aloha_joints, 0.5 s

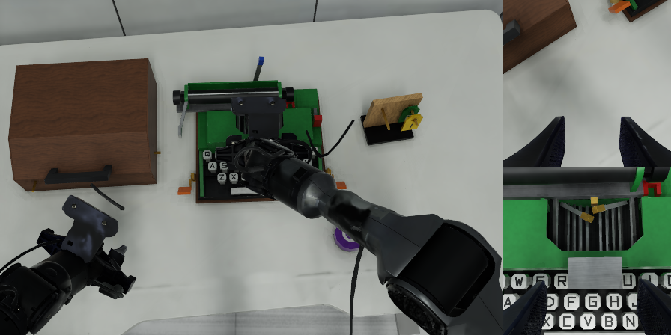R joints 45 114 -78 -33 41 67, 391 -55 105, 51 0 -86, -3 -100 -2, 62. L joints -31 66 -31 10 30 -6, 229 185 140, 46 -19 -86, -53 -84 -9, 36. Camera 23 -17 946, 37 -2 -93, -7 -100 0
[-0.537, 1.147, -0.539, 0.175, 0.527, -0.108, 0.36, 0.779, 1.982, -1.364, -0.581, 0.711, 1.164, 0.61]

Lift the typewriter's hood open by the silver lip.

[-0.537, 1.147, -0.539, 0.175, 0.527, -0.108, 0.36, 0.789, 1.987, -1.354, -0.591, 0.724, 1.170, 0.62]
